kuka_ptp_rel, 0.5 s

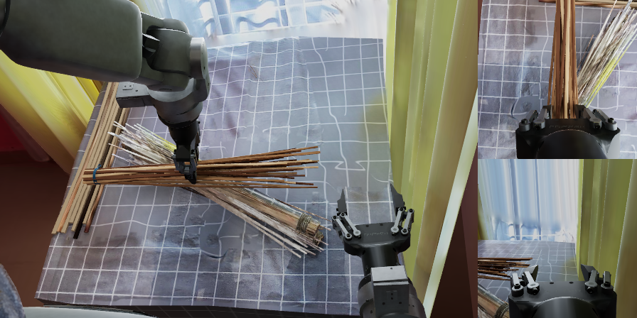R joints -108 74 25 129 9 -9 6, 407 -190 166, 97 12 -22, 12 -99 0, 72. L joints -53 -87 129 -89 92 -32 -33, 479 130 113, -2 16 -99, 100 9 0, 38. Camera -11 -189 858, 55 25 -79, 13 -97 -21

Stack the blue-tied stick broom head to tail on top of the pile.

L: PTP_REL {A1 4.08, A2 1.46, A3 -2.60, A4 0.61, A5 25.28, A6 12.96, A7 -3.02}
L: GRIP(0.0)
